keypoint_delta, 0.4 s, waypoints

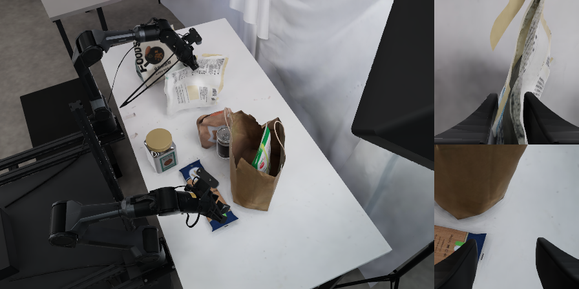R 8 968 487, 61 72 34, 64 -20 -74, 45. L -92 985 1108, 41 88 22, 45 2 -89, 20. Camera 1217, 0 81 59, 100 0 0

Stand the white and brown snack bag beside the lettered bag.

R508547479446547446480524487 L429498549487497538500497500
